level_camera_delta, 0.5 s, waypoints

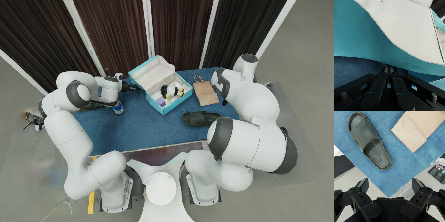R 349 893 554, 0 100 0, 55 0 84, 85. L -216 1092 764, 74 61 28, 65 -55 -52, 2. Camera 1133, -1 88 47, 100 1 0

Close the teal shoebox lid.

R500500500500500500500 L496441503500501501499
